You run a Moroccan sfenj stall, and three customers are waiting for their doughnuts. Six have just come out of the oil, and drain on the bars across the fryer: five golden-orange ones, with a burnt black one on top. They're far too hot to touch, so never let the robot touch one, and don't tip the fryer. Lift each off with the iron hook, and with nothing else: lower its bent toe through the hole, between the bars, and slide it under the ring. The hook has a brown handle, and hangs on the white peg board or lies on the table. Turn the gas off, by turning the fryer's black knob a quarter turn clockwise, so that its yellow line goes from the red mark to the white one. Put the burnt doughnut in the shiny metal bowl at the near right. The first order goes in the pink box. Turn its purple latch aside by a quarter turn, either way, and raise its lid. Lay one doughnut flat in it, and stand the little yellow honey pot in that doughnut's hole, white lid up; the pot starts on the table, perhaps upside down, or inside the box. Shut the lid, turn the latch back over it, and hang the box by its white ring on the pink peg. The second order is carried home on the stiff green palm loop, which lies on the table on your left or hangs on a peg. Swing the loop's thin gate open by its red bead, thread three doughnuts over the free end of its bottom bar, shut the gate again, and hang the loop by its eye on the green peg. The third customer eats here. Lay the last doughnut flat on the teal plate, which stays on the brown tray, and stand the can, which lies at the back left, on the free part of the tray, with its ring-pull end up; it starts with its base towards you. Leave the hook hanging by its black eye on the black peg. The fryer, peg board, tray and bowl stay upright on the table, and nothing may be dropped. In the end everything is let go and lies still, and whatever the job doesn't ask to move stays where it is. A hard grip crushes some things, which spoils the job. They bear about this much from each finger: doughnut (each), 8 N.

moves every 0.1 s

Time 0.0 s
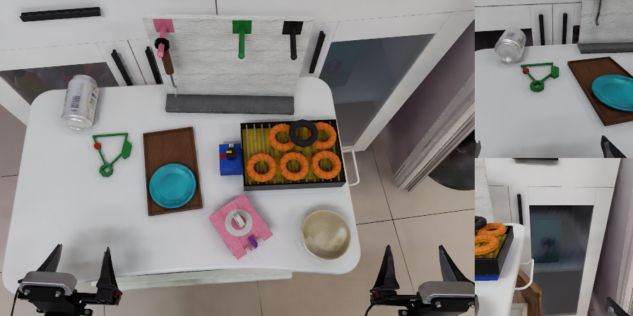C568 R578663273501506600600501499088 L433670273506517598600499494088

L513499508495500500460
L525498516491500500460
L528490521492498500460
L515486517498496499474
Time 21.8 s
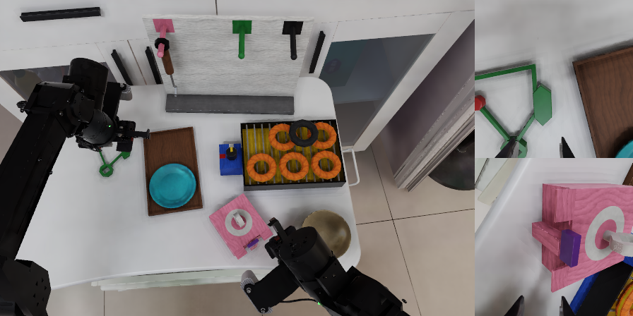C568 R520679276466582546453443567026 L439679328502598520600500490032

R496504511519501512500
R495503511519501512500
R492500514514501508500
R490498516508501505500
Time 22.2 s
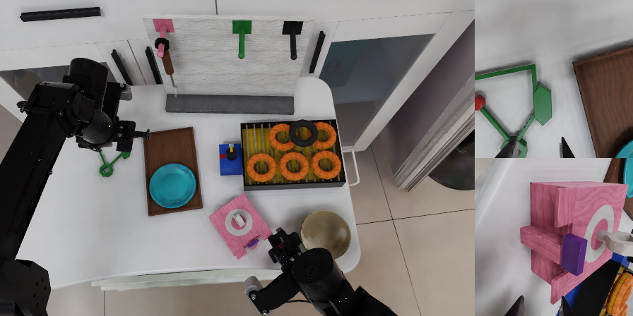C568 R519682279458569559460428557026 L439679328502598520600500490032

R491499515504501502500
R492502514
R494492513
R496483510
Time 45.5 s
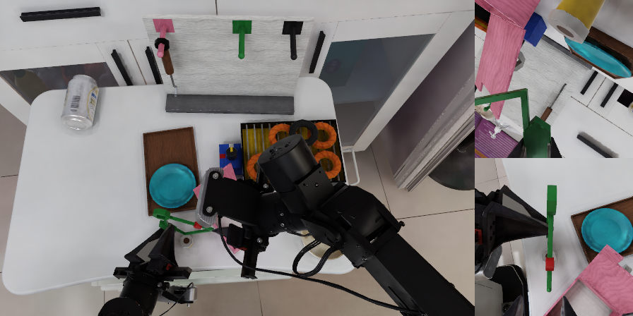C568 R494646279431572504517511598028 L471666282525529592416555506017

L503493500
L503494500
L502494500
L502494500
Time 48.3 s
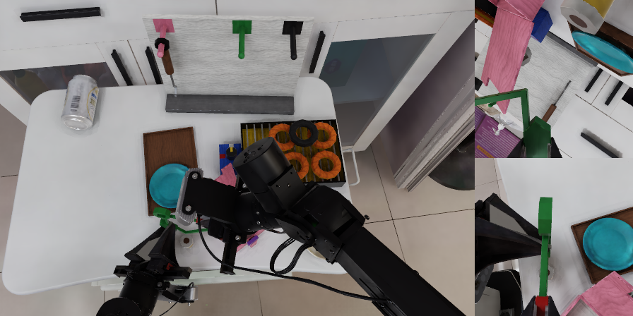C568 R486650281430571504516511598008 L472664282526527593417555507018

R495477503
R490480503
R488482504
R485486504
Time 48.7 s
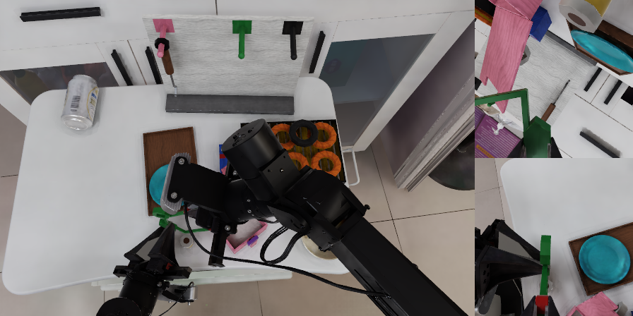C568 R482641282429570504515511598008 L472664282526527593417555507018

R484490504
R487495503
R492498502
R494499501
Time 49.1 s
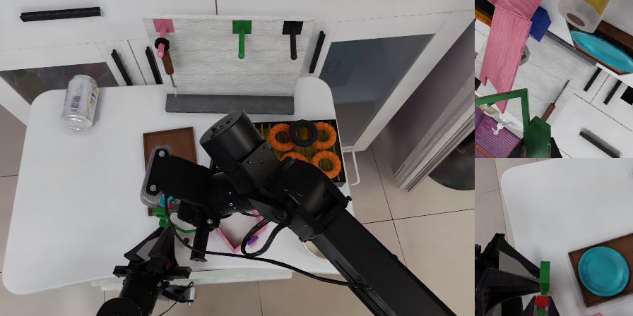C568 R477639283429571503515511598008 L471664282525527593417555507018

R497500501
hold
hold
hold
hold
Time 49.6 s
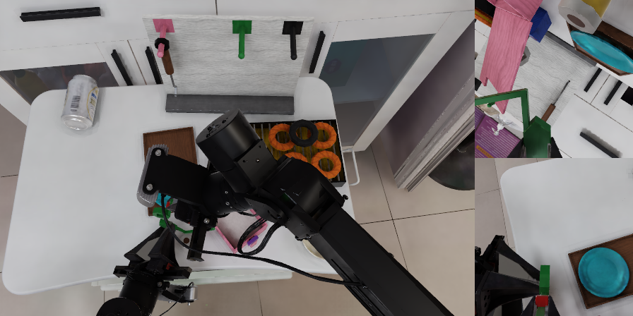C568 R476639284430571503516511598008 L472664282526527593417555507018

R500501500500501499517
R500501500500501499517
R500501500500500500513
hold
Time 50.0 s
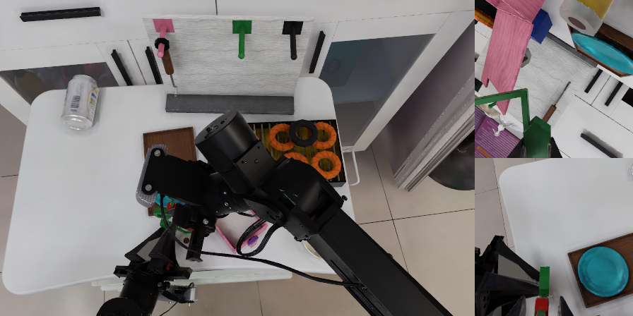C568 R476639284430571504516511598024 L472664282526528592417555507018

hold
hold
hold
hold
hold
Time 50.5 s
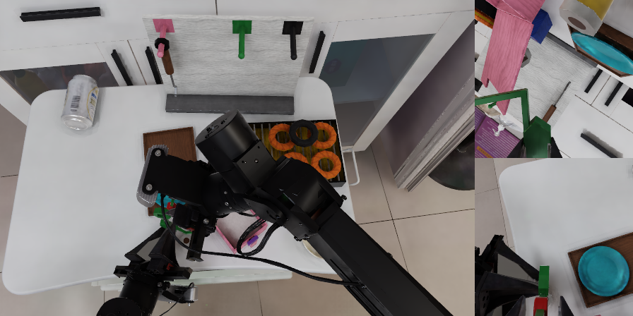C568 R476639284430571504516511598024 L472664282526528592417555507018

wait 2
R505494499
R510489499
R519480498
R526472497
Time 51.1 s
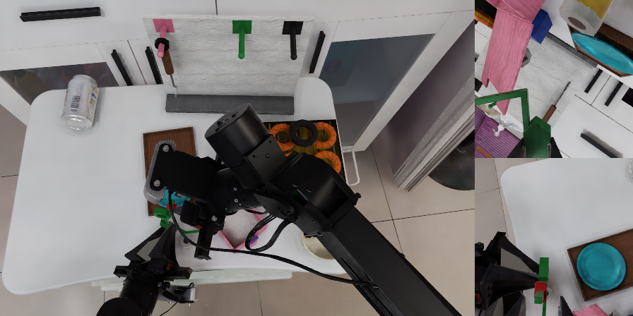C568 R480635284430571504516511598024 L472664282526528592417555507018

R526473495
R523488501503494503514 L491503502493497498490
R520503506505488506514 L483506503486495497490
R519508512507485508508 L479510504481494497490
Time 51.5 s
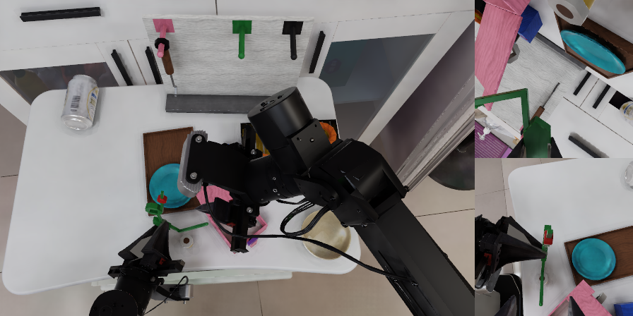C568 R490632286426568500508509599037 L468665283523536591419558498018

R517506513508484509500 L479514502479494497490
R517503511509483511500 L479515501479494497490
R517505510508483511500 L479513501479494497490
R517508511508483510500 L479513501478494496490
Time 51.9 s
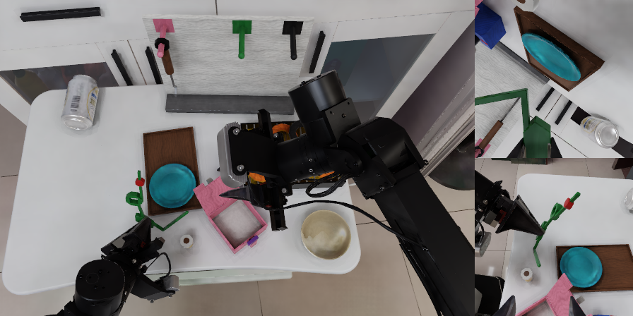C568 R497633292419558492489499599038 L459668285516556581423558475018

R517510510507483509500 L479513501478495496490
R510512507506484509500 L480513500478495496490
R504514504506485509500 L481513499479495496490
R499509500504490506500 L481513499479495496490
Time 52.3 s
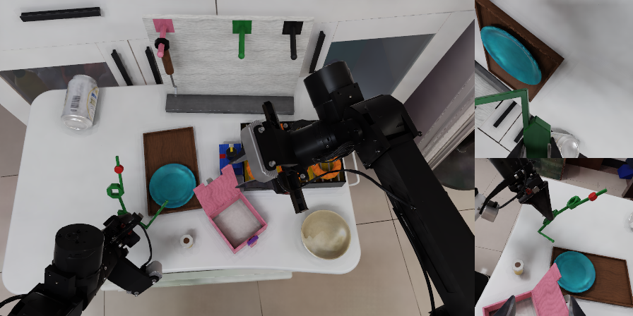C568 R501639296415550482473489596038 L450672287512574566429553454018

R499502498501495503500 L480512499479495496490
R499497497 L480511498479495496490
R500499497 L480511498478495496490
R500501498 L481511497478495496490
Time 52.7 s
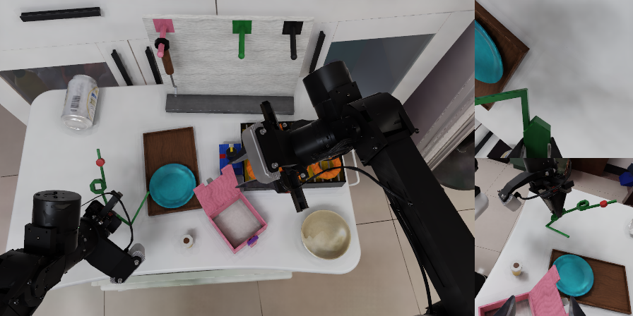C568 R500639296415549480470486595038 L442675288511586549436544437018

R500501498 L481511497478495496490
L481510496479495495490
L481510496479495495490
L482510495478495495490
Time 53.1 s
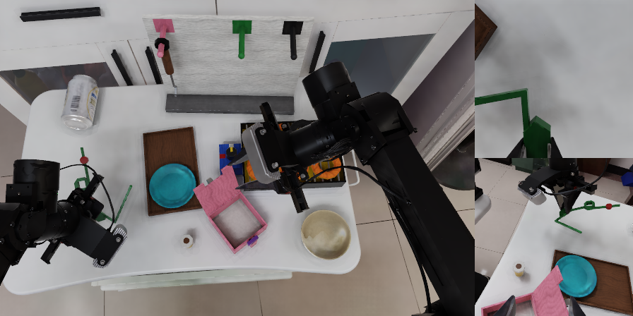C568 R500639296415548479470488595038 L434678290511595528445529422018

L483510495478495495490
L484511494478495495490
L484511494478495494490
L492507492485497495490
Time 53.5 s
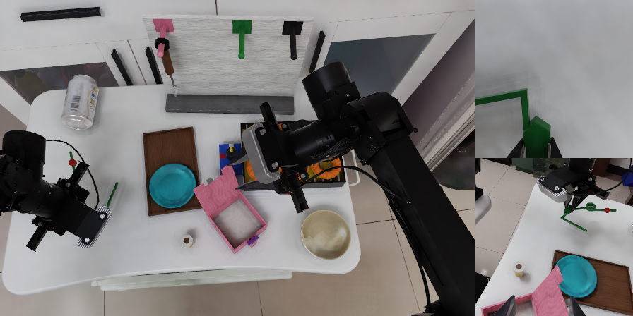C568 R500639295415548479470488595038 L425682291514599504453510412018

L498509491490499496490
L502511492492499497490
L502513494493499497490
L501510495494499497490
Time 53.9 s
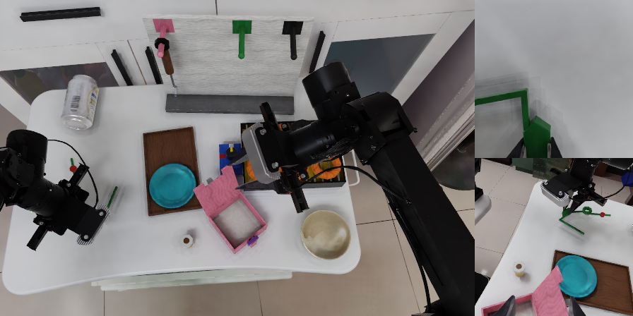C568 R500639295415548479470488595038 L424687290516599495455503411018

L501508496495499497490
L501507496495499497490
L502506496496500497490
L503506495497500497490
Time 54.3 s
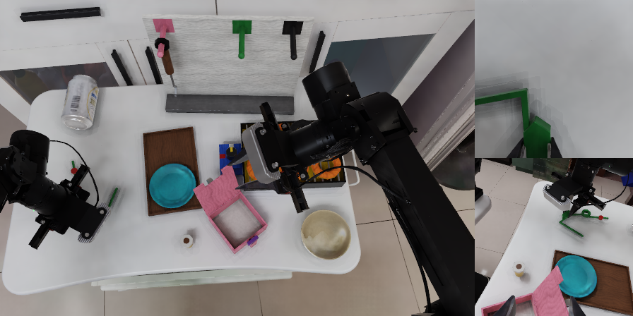C568 R500639295415548479470488595038 L423690291517598493456501410018

L503507495498500498490
L504505495498500498490
L504502495498500498490
L503500494497500498490
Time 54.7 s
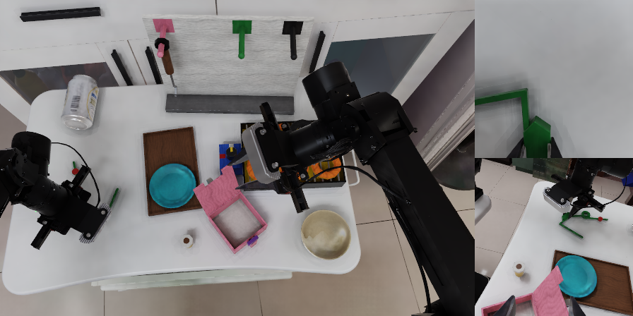C568 R500639295415548479470488595038 L423692291517598493457501410018

L503500494497500498490
L504500494497500498490
L504500494497500498490
L503500494498500498490
L502500496
L501500497
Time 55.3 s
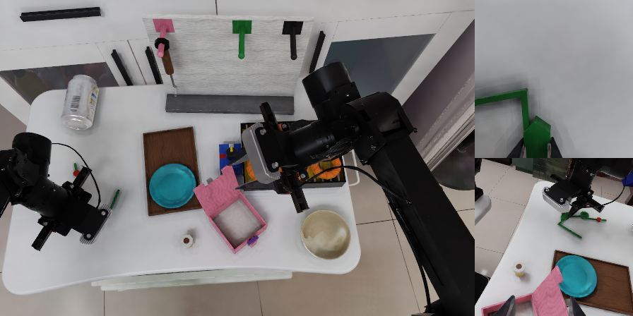C568 R500639296415548479470488595038 L424692290518598492457501410018

L501500498
hold
hold
L500499499499500500517
L500499499499500500517
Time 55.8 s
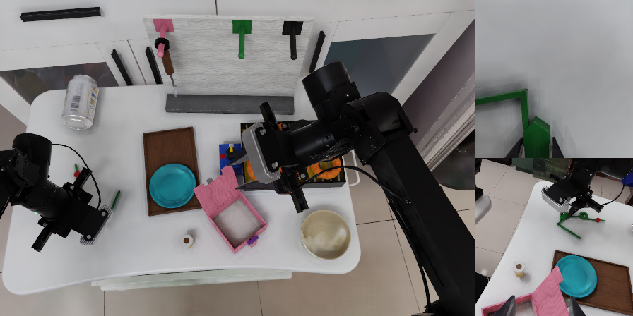C568 R500639295415548479470488595038 L424692289519598491457500410026

L499500500500500500514
L499500502
L499500502
L499500502
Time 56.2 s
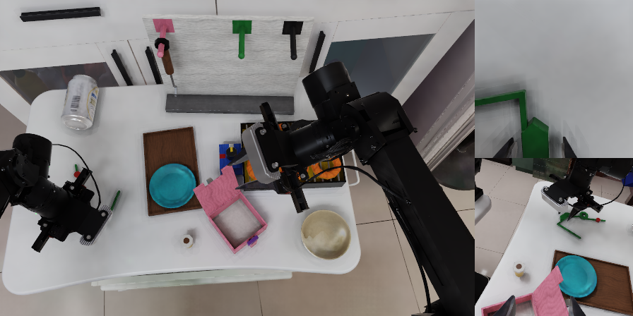C568 R500639295415548479470488595038 L424692289519598491457500410034

hold
L500493501
L500486501
L500482499
L500482498
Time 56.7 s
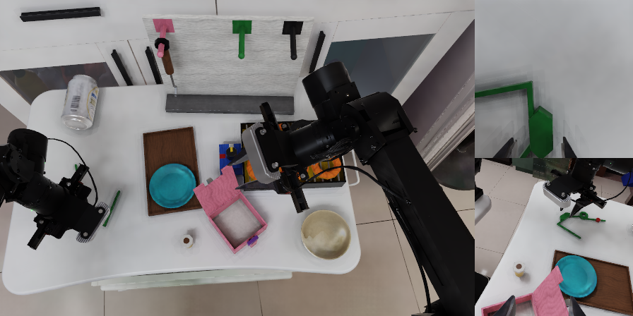C568 R500639295415548479470488595038 L424688290519598491457500410034

L500489498
L501495498
L501498498
L500498499
L500498499
L500498499
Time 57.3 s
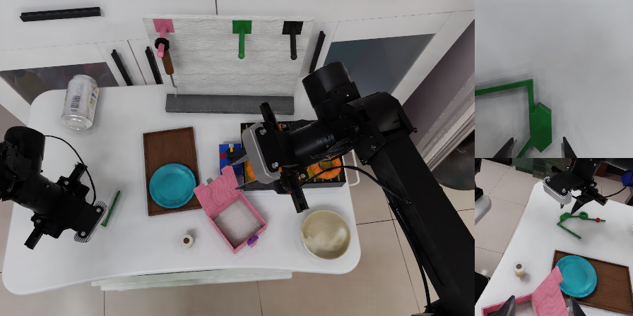C568 R500639295415548479470488595038 L424686290519598491457500410034

L500498499
hold
hold
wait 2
L507492507502493497510
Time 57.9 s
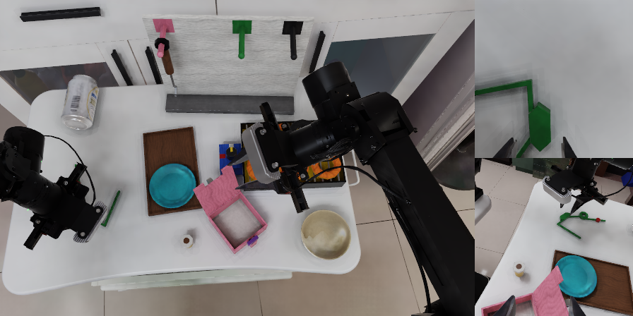C568 R500639295415548479470488595038 L424685290519598491458500409036

L513483515504486494510
L518478519505481491506
L519479518504479491500
L519479518504479490500
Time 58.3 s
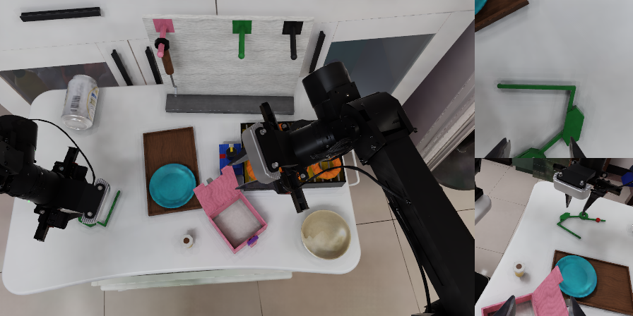C568 R500639295415548479470488595038 L429678296528596502479509403044

L519479520505479490500
L519478521506479490500
L518478522506478491500
L518477523505478491500
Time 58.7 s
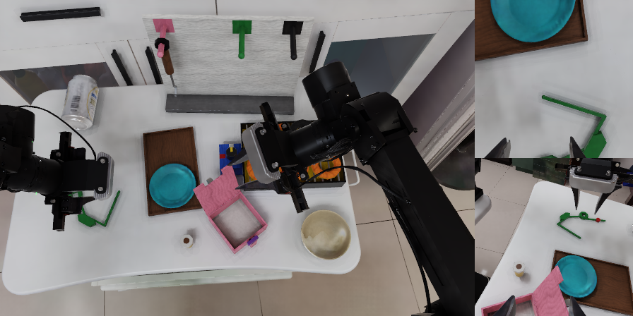C568 R500639295415548479470488595038 L434671302535593515502515401044

L518477524506479490500
L518477523506479490500
L518477523506479490500
L518476524506479490500
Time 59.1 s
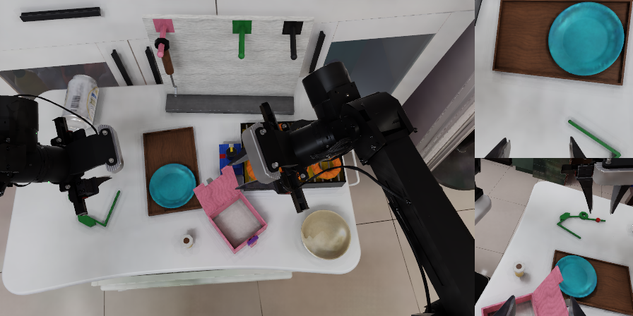C568 R500639295415548479470488595038 L441662310538587532532520407044

L517475524507478490500
L517475524507478490500
L516476525507478490500
L515477525506478490500
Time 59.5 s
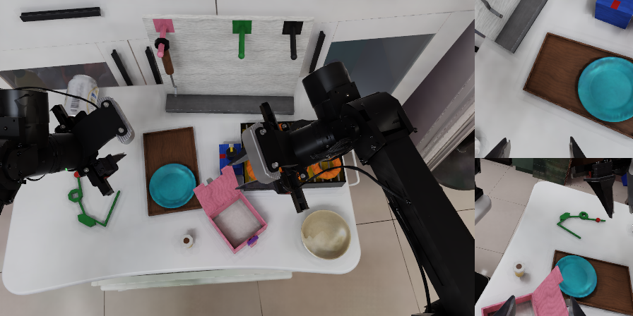C568 R500639296415548479470488595038 L448654318537580547556521420044

L514476525506478491500
L514474525507478491500
L514473525508478490500
L513472525508477490500
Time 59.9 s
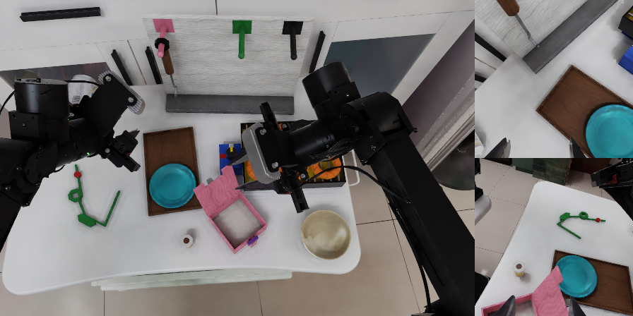C568 R500639296415548479470488595038 L454647325531573560577518438044

L513471525508477490500
L513472525508477490500
L513476526507478490500
L513477526507478490500
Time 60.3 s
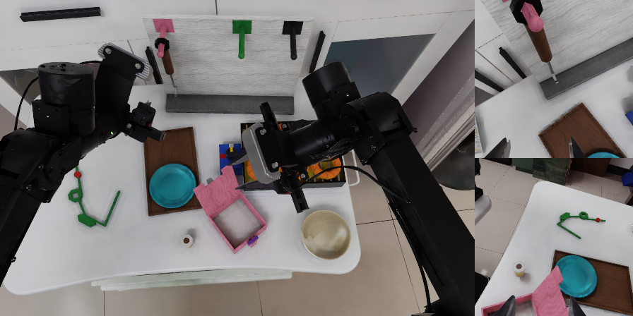C568 R500639296415548479470488595038 L460638332521566572591513461044

L513475525507477490500
L513475524507477490500
L511476523507477490500
L507486520505482493500
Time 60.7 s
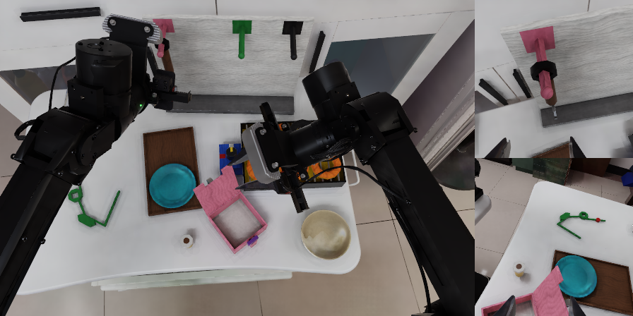C568 R500639296415548479470488595038 L466629340509558581599505486044

L503493516504488495500
L501497512503492497500
L500496511503493497500
L501495511503493497500
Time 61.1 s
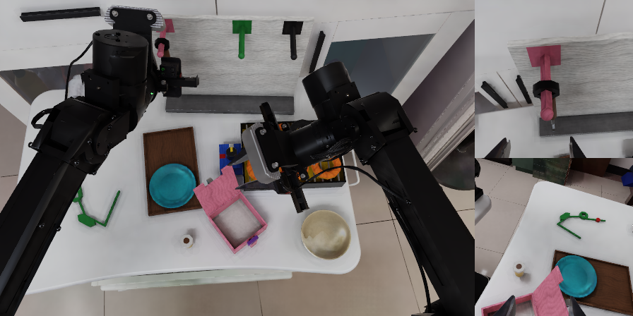C568 R500639296415548479470488595038 L466629344504557582600502494044

L502496511503493498500
L503497510503494498500
L501497508502495498500
L499497506502497499500
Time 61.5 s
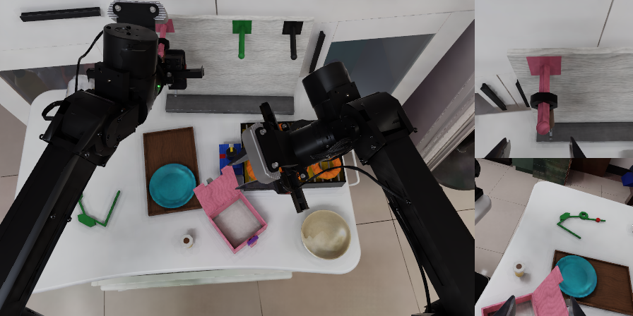C568 R500639296415548479470488595038 L467628346501556583600500499044

L499497504502498499500
L499498504
L500498504
L500498504
L500497504
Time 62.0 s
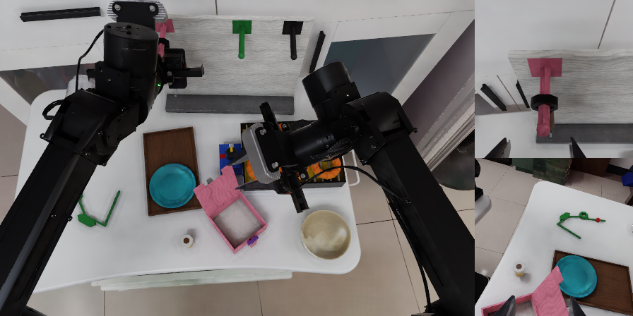C568 R500639296415548479470488595038 L467628346500556583600500500044

L500498502
L500498501
hold
hold
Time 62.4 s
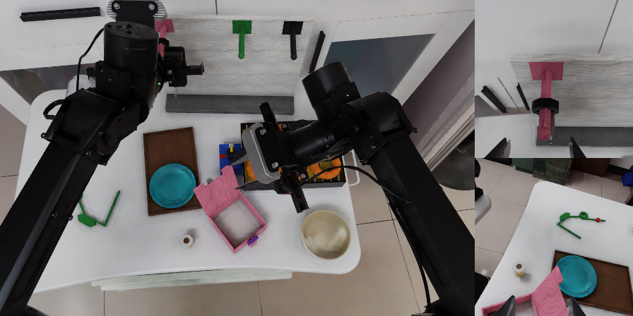C568 R500639296415548479470488595038 L467628347500555584600500501044

hold
L501504507
L502508513500501501500
L503508511
L502508510
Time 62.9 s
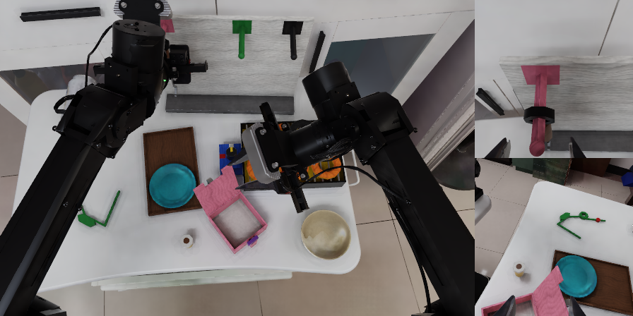C568 R500639296415548479470488595038 L468630351499555583600500501044

L501504510
L501505510501502500500
L502505508
L502504507
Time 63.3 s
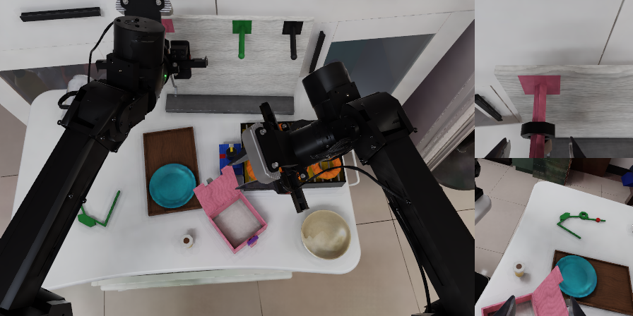C568 R500639296415548479470488595038 L468632354500554584600500500044

L502505507
L501502505
L501501504
L502502504
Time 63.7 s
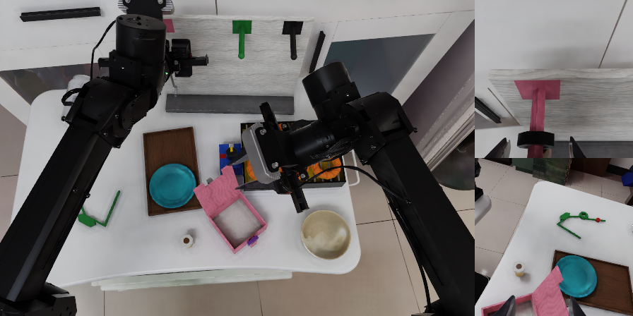C568 R500639296415548479470488595038 L468633356500554584600500500044

L502503504
L501502503
L501500501500502500460
L501499500500501500460
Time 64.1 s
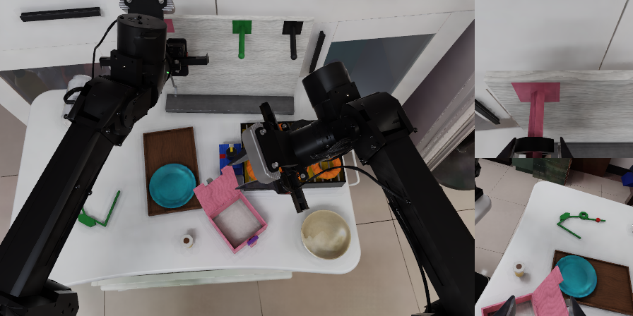C568 R500639296415548479470488595038 L468634357500554584600500500030

L501499500500501500471
L501499500500501500476
L501500500500501500476
L501501500499501500476
